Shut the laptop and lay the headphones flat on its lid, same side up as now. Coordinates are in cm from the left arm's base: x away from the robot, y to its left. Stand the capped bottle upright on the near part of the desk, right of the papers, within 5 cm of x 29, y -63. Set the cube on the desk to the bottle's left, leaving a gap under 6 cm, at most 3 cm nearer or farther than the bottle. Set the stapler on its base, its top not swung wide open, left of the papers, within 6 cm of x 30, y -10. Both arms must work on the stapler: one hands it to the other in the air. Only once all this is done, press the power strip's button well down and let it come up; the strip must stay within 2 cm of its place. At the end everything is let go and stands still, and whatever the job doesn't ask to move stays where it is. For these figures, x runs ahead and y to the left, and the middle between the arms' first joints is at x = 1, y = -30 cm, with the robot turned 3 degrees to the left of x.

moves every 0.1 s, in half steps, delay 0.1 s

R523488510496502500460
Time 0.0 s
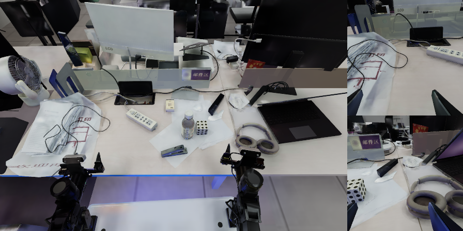C551 R570665336515511598599507485088 L405665331492515599599509507088

R548474523492506501460
R571446537492508499460
R582430547490506497460
R595426552488508497460
R599430552486508497472
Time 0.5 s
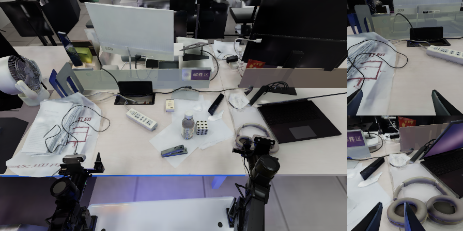C551 R586659343522523595597507476019 L405665331492515599599509507088

R603434553484508498491
R603440553480508498500
R603448557480508500500
R602456561480508500500
R602470567482508502500
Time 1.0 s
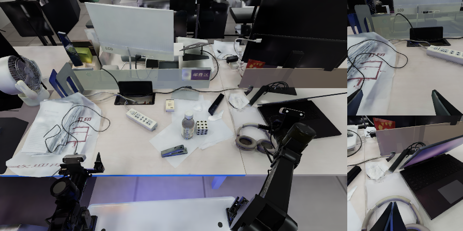C551 R612644357529536588595503467000 L405665331492515599599509507088

R601478571482506502500
R601490577484506502500
R596496582486504503500
R594504586486502503500
R591506588488500503500
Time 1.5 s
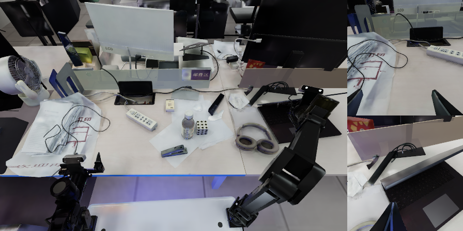C551 R636641377531548582593501464000 L405665331492515599599509507088

R589508588487500505500
R590508586487502505500
R580532565487502505500
R568558543485502505500
R543582496487500505500
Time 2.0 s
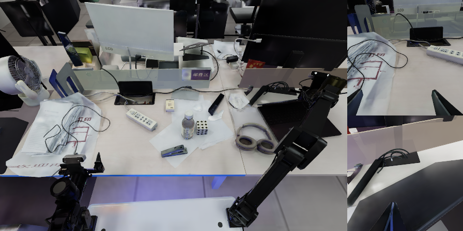C551 R658646398530555578593501464000 L405665331492515599599509507088

R518596460490500503500
R511608433487502507500
R507596428487500507500
R505580434490498503500
R506574438492498501500
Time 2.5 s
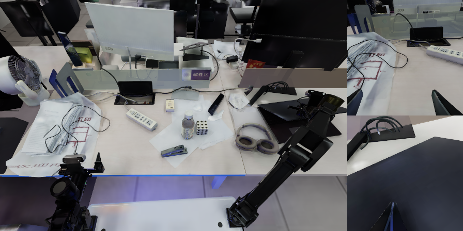C551 R662670385527564572593502463000 L405665331492515599599509507088

R507580448492500501500
R507586454490500503500
R505582466490500503500
R505584472488500503500
R502574476488502503500
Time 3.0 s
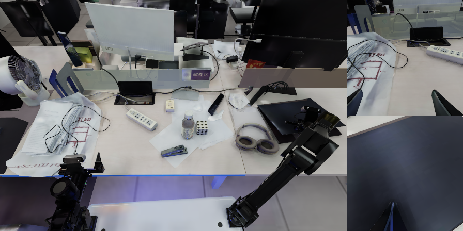C551 R663686377525568569594502465000 L405665331492515599599509507088

R502562480490502503500
R503542486494502501500
R503530490494502501500
R499526488492502503500
R495526487492502503500
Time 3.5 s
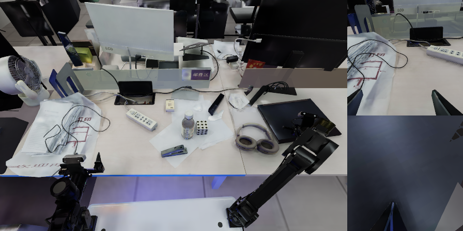C551 R664694376525569568594501465000 L405665331492515599599509507088

R493526485491504505500
R493526485491504505500
R493526485491504505500
R493526485491502505500
R493526485489502507500
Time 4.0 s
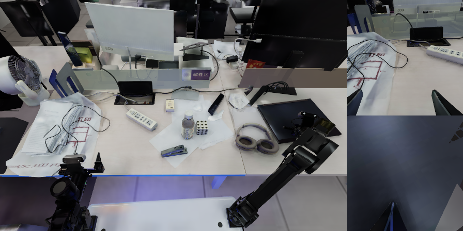C551 R664694376525568569594500465000 L405665331492515599599509507088

R491526485489504507500
R491526485491504507500
R478500478491504505500
R465472472491504505500
R436444459489500507500
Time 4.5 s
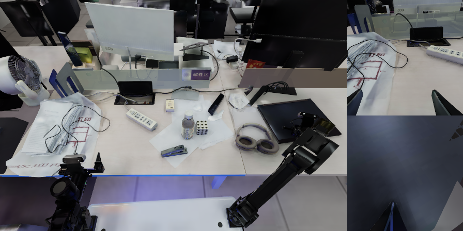C551 R663694374525570567593500464000 L405665331492515599599509507088

R420416460494498503500
R396430453492494501540
R381460444486490503540
R372484435481488506540
R372484435483488504540
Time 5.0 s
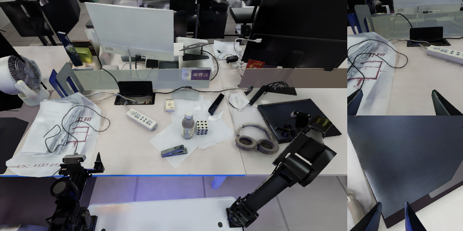C551 R638681361519577560595501469043 L405665331492515599599509507088

R372484435483490504537
R372484437483490504522
R380488437483490504507
R388490440483490504500
R416494453487494505500
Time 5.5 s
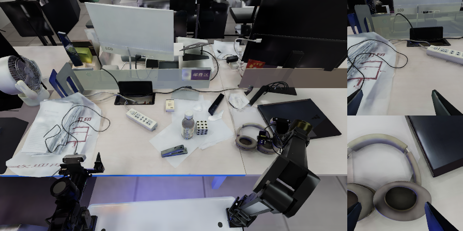C551 R611677348512583554597500477079 L405665331492515599599509507088

R437496465490496503500
R468500479494500501500
R487500489
R499502494
R498500496
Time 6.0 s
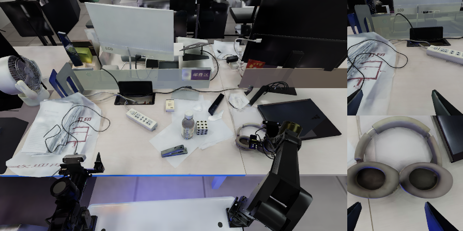C551 R601676343510586550598500480079 L405665331492515599599509507088

R498502496
R498502496
R498500496
R498500496
R498500496
R498500496
R498500496
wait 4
R503516510
R506530521
R511546533500498500500
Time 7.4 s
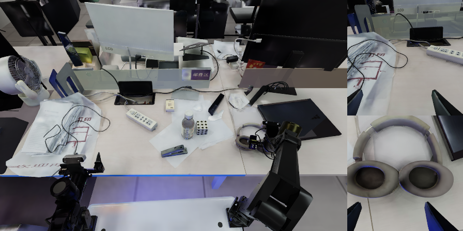C551 R601678344510587549598501479079 L405665331492515599599509507088

R512550541
R510552539
R510548535
R509540527
R508534523
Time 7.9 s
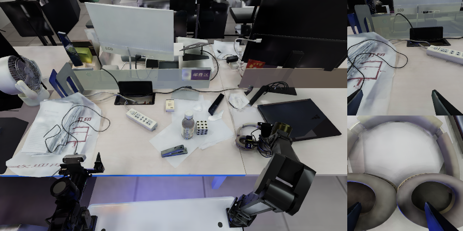C551 R603690351509587548598501480079 L405665331492515599599509507088

R504524517
R501520510
R500514502500500500460
R500510500498500502460
R501510494496500500460
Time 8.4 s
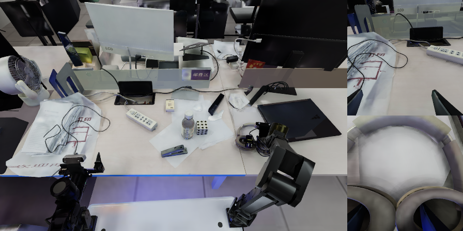C551 R603693354509585551598501481054 L405665331492515599599509507088

R499512494496500502460
R499512494496500502460
R497512494496500502460
R499512492496500502460
R499490494
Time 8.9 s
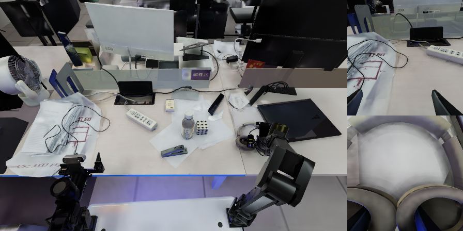C551 R603693354509585551598501481052 L405665331492515599599509507088

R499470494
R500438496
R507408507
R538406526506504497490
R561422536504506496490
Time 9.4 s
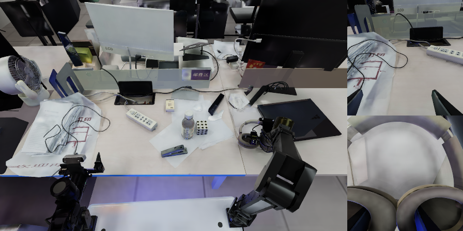C551 R604682354509587548598501479052 L405665331492515599599509507088

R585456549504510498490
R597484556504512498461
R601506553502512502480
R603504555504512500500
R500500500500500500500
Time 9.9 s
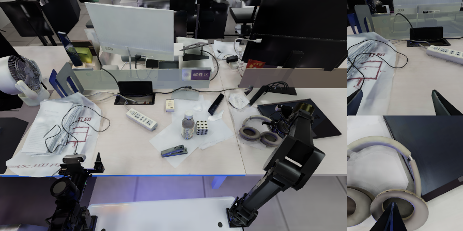C551 R629675367516586549595500469000 L405665331492515599599509507088

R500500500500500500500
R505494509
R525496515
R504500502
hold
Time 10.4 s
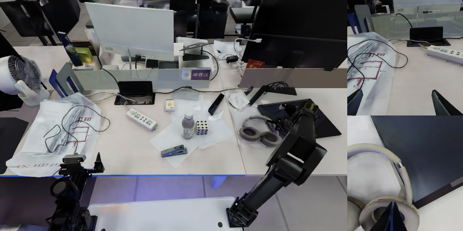C551 R629675366516586548595500468000 L405665331492515599599509507088

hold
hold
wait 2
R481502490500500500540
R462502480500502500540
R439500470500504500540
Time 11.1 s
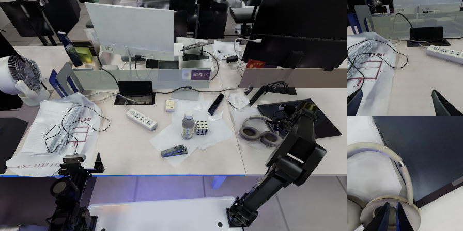C551 R626676365515587547595501468030 L405665331492515599599509507088

R431498467500506500540
R429500465500506500537
R433500465500506500522
R451500473502506498507
R466500480
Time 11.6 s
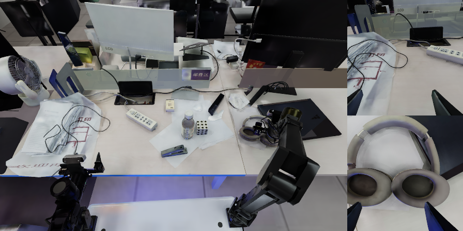C551 R609676357516587547594501466079 L405665331492515599599509507088

R485500490
R496498496
hold
hold
R507514511
R512528523
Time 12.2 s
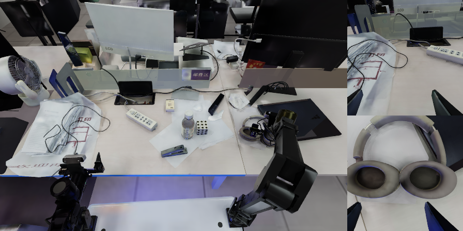C551 R607676356517587547594501465079 L405665331492515599599509507088

R515544534500498500500
R514550536
R515550534
R513548531
R510540523
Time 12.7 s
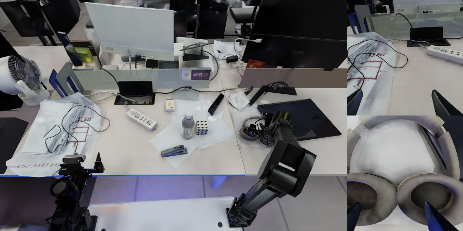C551 R610687362516587547594501466079 L405665331492515599599509507088

R506536517
R505524513
R503520508
R502514504498500500460
R500512500498500502460
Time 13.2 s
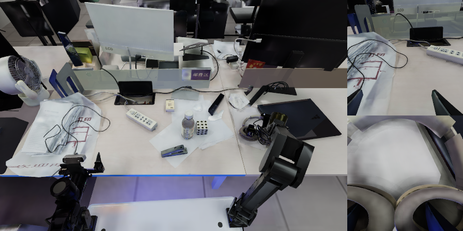C551 R612691366517585549594500466067 L405665331492515599599509507088

R497514494496500502460
R497516492494500501460
R497516490494500501460
R499516490494500501460
R497516490494500501460
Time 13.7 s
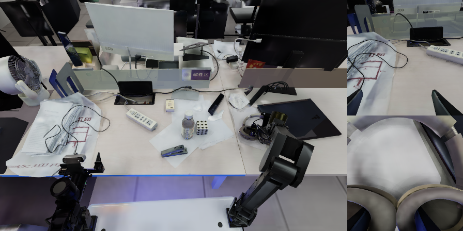C551 R612691367517585549594501465052 L405665331492515599599509507088

R497516490494500501490
R497516490
R497516490
R497516490494500501490
R497516490
R499516490
R499516490
R497516490
R497498492
R497480492
R497454490
R502426498
R523406514506500497490
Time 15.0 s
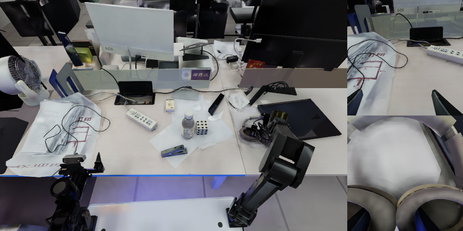C551 R610687364515589543594501465051 L405665331492515599599509507088

R542404524509502495490
R565436529506504497490
R583468535506504499490
R593490538506504499490
R596490540506504497490
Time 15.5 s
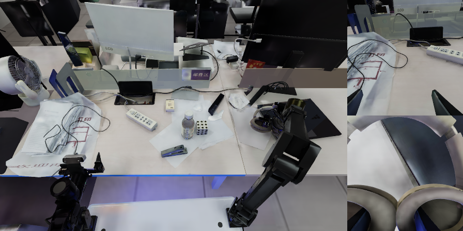C551 R627677370519588544592501460051 L405665331492515599599509507088

R596486546511504495490
R596486546510504497490
R596486544508504497490
R594486544508504497490
R586490539508504497490
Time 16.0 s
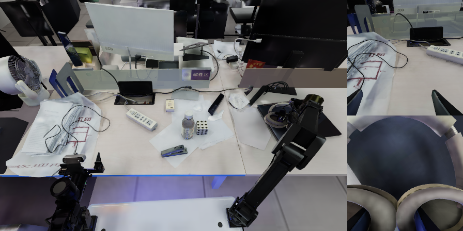C551 R648679378522587545590500456051 L405665331492515599599509507088

R582494539508504497490
R561512530504502498490
R544526523502500500490
R523530514500498502490
R511522511
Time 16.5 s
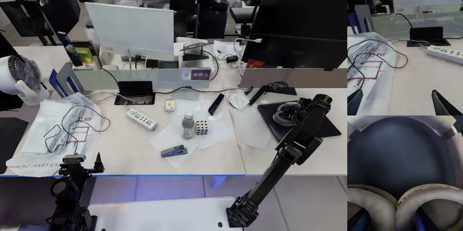C551 R663687384522587543588501452051 L405665331492515599599509507088

R507508509502498496490
R507510507
R508510505
R506508505
R506508501
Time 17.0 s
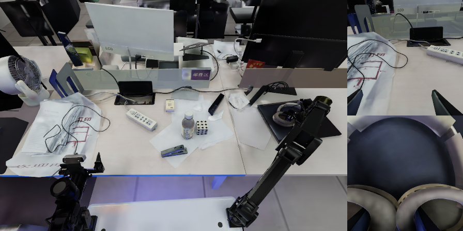C551 R663688385521587546588503453051 L405665331492515599599509507088

R506508501
R506508501
R506508501
R506508501
R506508501
R506508501496500496528
R506508501496500496528
R504508500496500498523
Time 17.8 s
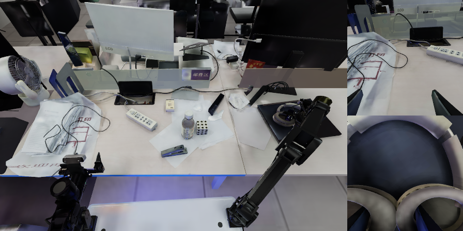C551 R664689385523586545588501453064 L405665331492515599599509507088

R496504502500500502505
R494504501
R494502501
R494502499
R490478495
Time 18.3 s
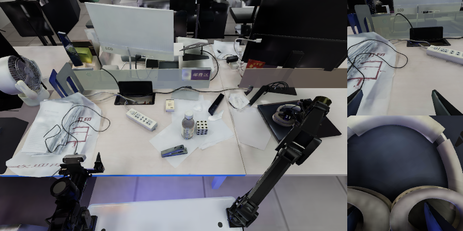C551 R665689385524586544588500452077 L405665331492515599599509507088

R487452489
R466420478500490502500
R454392477504482500500
R417414485508460501500
R384456490510442503500
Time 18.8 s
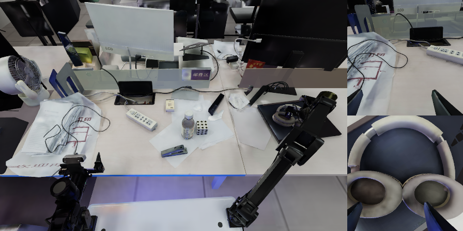C551 R656675381517587546592502462077 L405665331492515599599509507088

R366484496510428503500
R359482506514420501500
R359478504516418502500
R357482499516420504500
R354486495516420504500
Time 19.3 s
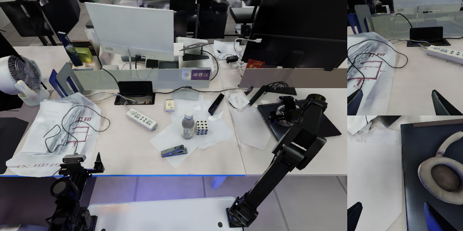C551 R627674379487585552599508513077 L405665331492515599599509507088

R352488493514420505500
R352490495514418505500
R352494495513420507500
R350498495513420507500
R352500497513422507500
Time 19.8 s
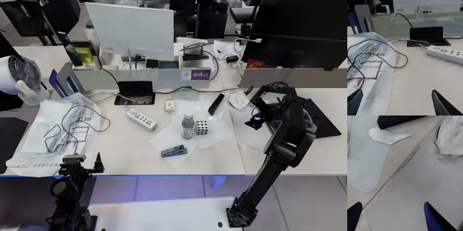C551 R594674378454580539572508569077 L405665331492515599599509507088

R353508499511422509511
R357514499511422509511
R367512498509428509506
R377508499509434509500
R406504498507450509500
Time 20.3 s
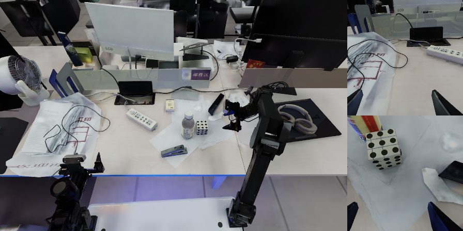C551 R562678378435576510520504598087 L405665331492515599599509507088

R430502497505464509500
R466496499503482506500
R486492499501494506500
R496490498
R496490498
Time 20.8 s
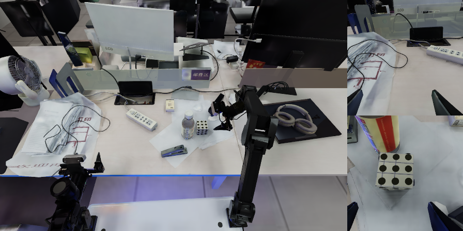C551 R550680378433574498498501600087 L405665331492515599599509507088

R494490497
R494490499
R494490499
R494490497
R494492497
R494492497
R494492499
R494490499
R494490499
R496490500
R494490499
R494490499
R494490499
R494490499
R494490499
R494490499
R494490499
R494490499
R496494500
R498496498
hold
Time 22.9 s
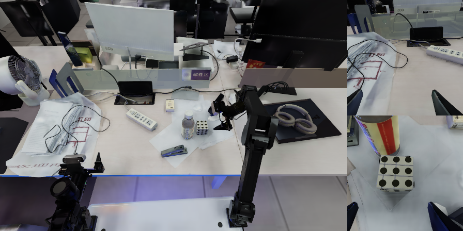C551 R550679378432573498499501600087 L405665331492515599599509507088

hold
R488510499
R476522500
R464534502
R455536503
R457538506
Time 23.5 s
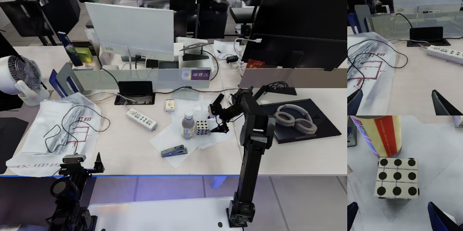C551 R544686377431573497498503600087 L405665331492515599599509507088

R459538506
R465532506
R469526507
R477518508
R483514504
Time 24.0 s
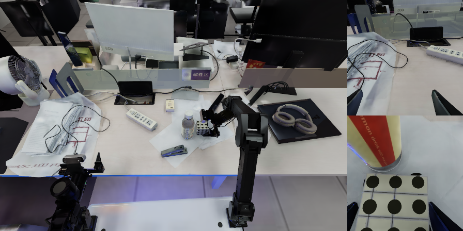C551 R537693377432573497498502600087 L405665331492515599599509507088

R492506503502500500460
R496500504500500500460
R498498504500500500460
R498500502500500500460
R498500500500500500460
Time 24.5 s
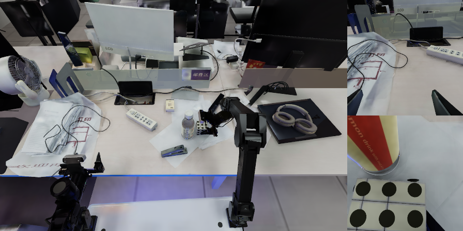C551 R535694378432573498498501600058 L405665331492515599599509507088

R498500502500500500460
R508478501
R516454500
R526438485500520500490
R533432469502540500490
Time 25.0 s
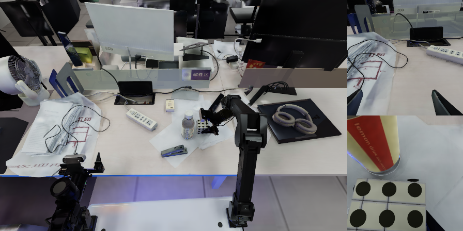C551 R538689376432573499501503600058 L405665331492515599599509507088

R528452459502560500490
R521476456502572500490
R519492456502580500490
R520494462504582498490
R524494464506584499490
